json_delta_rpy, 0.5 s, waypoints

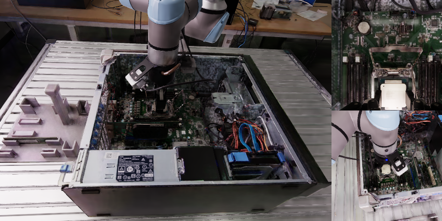R 373 -66 41, 0 0 -100, 100 0 0, 42. Camera 813 -105 496, -67 10 -74, 6 100 8

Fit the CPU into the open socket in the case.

{"arm": {"position": {"x": -0.1, "y": 0.0, "z": -1.3}, "rotation": {"roll": 0.0, "pitch": 0.0, "yaw": -0.1}, "grip": 0.63}}
